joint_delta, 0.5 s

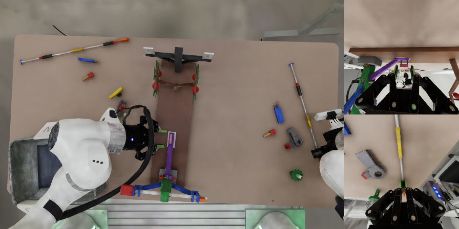R joints -8 -11 -4 -151 -8 125 -20, 334 -509 18, -27 -5 -96, 27 -96 -3, 11. L joints 5 -1 -35 -140 -69 136 -55, 393 44 66, -8 -69 -72, 99 -14 2, 44. Camera 455 -8 852, 2 2 -100, -1 -100 -2

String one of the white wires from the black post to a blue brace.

R503461500517503444496490
